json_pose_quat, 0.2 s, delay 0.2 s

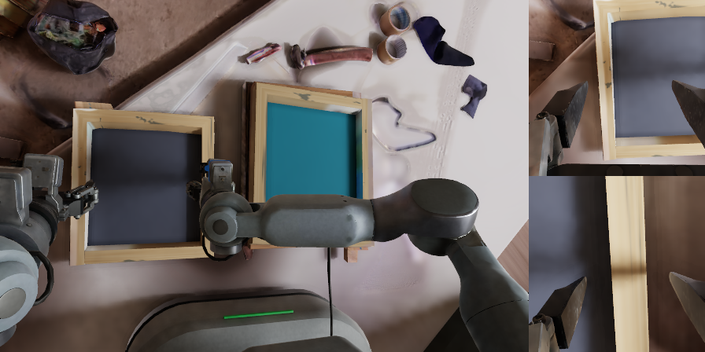R 335 98 65, 26 0 -97, 1 -100 0, 70. L 324 363 296, 37 -1 -93, -4 -100 0, 69. Camera 294 198 940, 7 -28 -96, 0 -96 28
{"right": {"position": [0.335, 0.098, 0.065], "rotation": [0.000, 0.992, 0.006, 0.129], "gripper": 0.070}, "left": {"position": [0.324, 0.363, 0.296], "rotation": [0.002, 0.982, -0.019, 0.187], "gripper": 0.069}}

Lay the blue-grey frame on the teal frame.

{"right": {"position": [0.334, 0.095, 0.025], "rotation": [0.003, 0.992, 0.006, 0.127]}, "left": {"position": [0.323, 0.363, 0.296], "gripper": 0.070}}
